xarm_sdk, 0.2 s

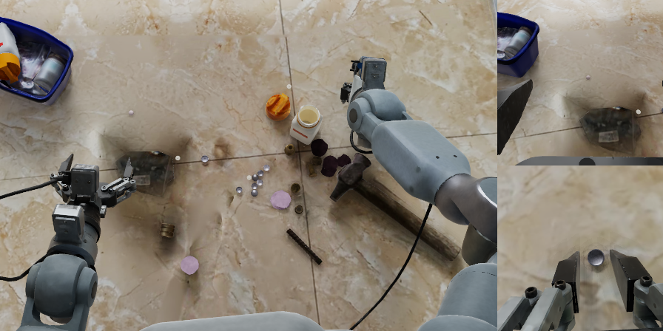R 599 -312 17, 50 -9 -86, -17 -98 0, 27. L 431 216 246, 82 -12 -56, -16 -99 -3, 101. Camera 96 -18 1447, 24 -2 -97, -10 -99 0
right.set_servo_cartesian([599.4, -311.8, 17.1, -179.8, -30.4, -10.1])
right.set_gripper_position(227)
left.set_servo_cartesian([431.5, 216.0, 246.1, -177.2, -55.8, -11.7])
left.set_gripper_position(850)

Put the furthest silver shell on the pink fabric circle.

right.set_servo_cartesian([598.3, -312.9, 13.0, -180.1, -30.3, -9.9])
right.set_gripper_position(220)
